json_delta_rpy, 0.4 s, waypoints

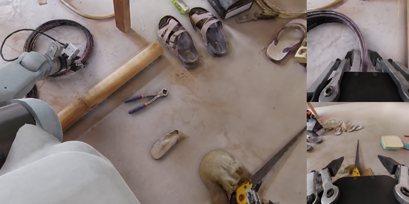R 418 -209 229, 81 12 -58, 14 -99 0, 101. L 208 629 17, 55 14 -82, 24 -97 0, 42. Camera 118 12 1202, 18 23 -96, 80 -60 0

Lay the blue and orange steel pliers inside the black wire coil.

{"left": {"position": {"x": -16.8, "y": -7.4, "z": 38.7}, "rotation": {"roll": 0.0, "pitch": 0.1, "yaw": -0.1}}}
